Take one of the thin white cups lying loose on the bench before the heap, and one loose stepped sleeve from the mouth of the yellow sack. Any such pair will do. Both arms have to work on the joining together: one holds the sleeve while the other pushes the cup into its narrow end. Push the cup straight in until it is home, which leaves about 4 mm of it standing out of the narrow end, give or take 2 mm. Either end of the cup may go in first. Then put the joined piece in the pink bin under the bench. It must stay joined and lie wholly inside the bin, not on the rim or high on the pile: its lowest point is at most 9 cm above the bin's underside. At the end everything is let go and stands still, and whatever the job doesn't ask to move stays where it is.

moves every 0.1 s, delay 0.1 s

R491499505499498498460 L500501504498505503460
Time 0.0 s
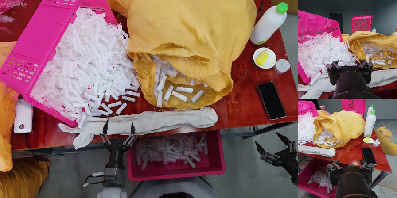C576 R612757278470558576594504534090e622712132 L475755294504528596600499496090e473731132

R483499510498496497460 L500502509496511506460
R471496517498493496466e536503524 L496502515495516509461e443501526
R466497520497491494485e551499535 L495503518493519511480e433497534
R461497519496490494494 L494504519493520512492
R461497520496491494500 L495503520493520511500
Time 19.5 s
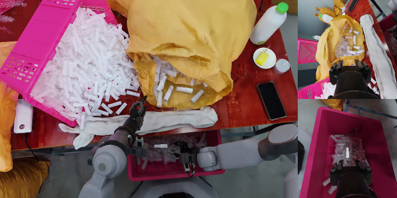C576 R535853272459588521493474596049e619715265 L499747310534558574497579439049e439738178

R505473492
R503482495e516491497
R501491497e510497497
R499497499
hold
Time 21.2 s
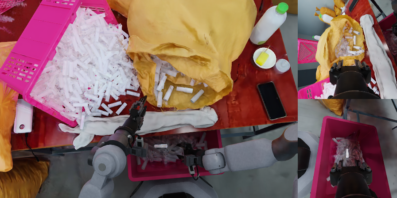C576 R537842270458588521493474596049e627709266 L499747310534558574497579439049e439738178

done
